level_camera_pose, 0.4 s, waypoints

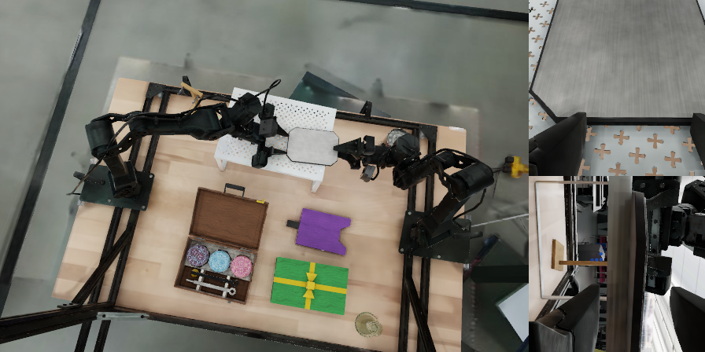R 211 989 356, -99 0 11, 0 -100 0, 34. L 57 983 374, 83 54 -11, -13 1 -99, 50. Camera 1147, 0 96 27, 100 0 0
R553747339401500511500400500034 L514746344583554489487501401050

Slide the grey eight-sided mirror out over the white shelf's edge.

R553747339401499511501400500034 L515745343583554488485501401050
